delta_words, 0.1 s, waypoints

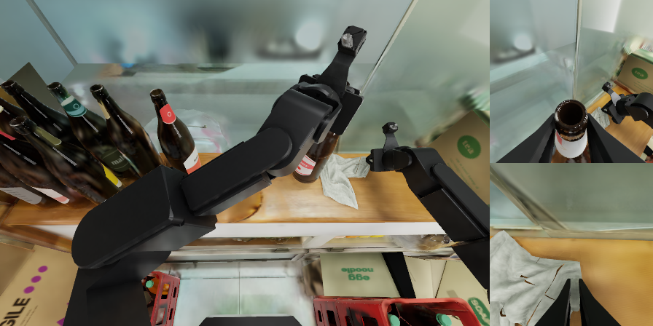R 424 522 380, -2 82 58, 100 -1 5, 8. L 182 232 323, 61 31 73, 77 -2 -64, 32. Base. Camera 571, 1 82 57, 100 -1 0

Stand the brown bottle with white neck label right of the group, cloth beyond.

R right 37 down 16 tipaway 0 close 8 L right 2 down 35 away 8 tipnear 2 close 32 B500500500
